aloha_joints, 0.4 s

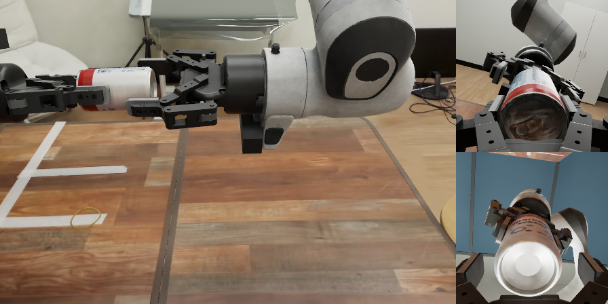R joints 33 11 -15 -141 107 95 -25, 411 128 266, -2 100 2, -99 -1 -14, 85. L joints 12 13 13 -138 -69 75 94, 413 173 259, 1 -100 1, -97 0 25, 50. Camera -35 18 465, 83 0 -56, -1 -100 -2
[0.217, 0.233, 0.226, -2.400, -1.210, 1.315, 1.647, 0.59, 0.574, 0.189, -0.267, -2.466, 1.868, 1.651, -0.434, 1.00]

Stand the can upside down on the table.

[0.216, 0.237, 0.226, -2.398, -1.211, 1.319, 1.647, 0.12, 0.583, 0.202, -0.261, -2.448, 1.874, 1.684, -0.420, 0.53]
